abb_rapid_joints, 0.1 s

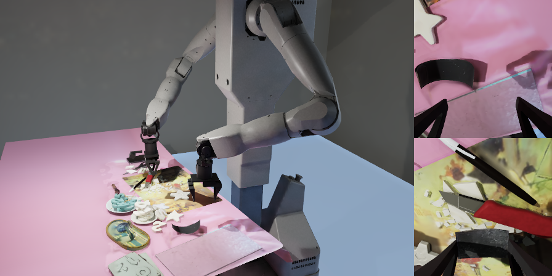R joints -32 -40 78 84 -121 -28 -51, 434 -139 74, 0 11 -99, -14 -98 -10, 56. L joints -9 50 -33 -105 -46 24 66, 319 288 128, 1 1 -100, -98 17 -1, 79. Torso joints -144. Base. Head 0 66. Camera 764 1592 878, -31 -89 -34, -94 33 0
T_ROB_R: MoveAbsJ [-32.5,-39.8,77.8,83.9,-121.0,-27.5,-51.5], vmax, fine, tool0;
T_ROB_R: g_MoveTo 55.8;
T_ROB_L: MoveAbsJ [-9.3,49.7,-33.3,-105.4,-45.8,24.2,66.2], vmax, fine, tool0;
T_ROB_L: g_MoveTo 78.9;
Set_torso [-143.8];
Set_base [0.0,0.0,0.0];
Set_head [0.0,66.3];

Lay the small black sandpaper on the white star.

T_ROB_R: MoveAbsJ [-32.3,-38.3,78.6,85.8,-120.6,-25.9,-54.4], vmax, fine, tool0;
T_ROB_R: g_MoveTo 51.0;
T_ROB_L: g_MoveTo 80.2;
